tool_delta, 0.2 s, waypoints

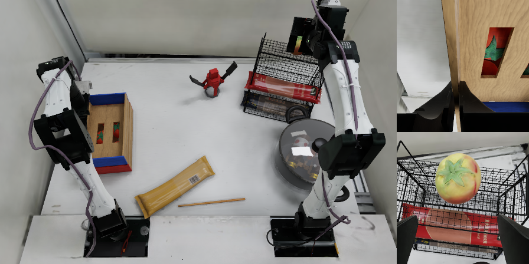R 355 625 681, 13 49 86, 99 0 -15, 87. L -403 833 491, -1 100 -4, 99 2 10, 5. Camera 951, 1 87 49, 100 -1 0

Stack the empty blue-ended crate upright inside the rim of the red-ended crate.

R500500500500500500501 L500499501501503500495
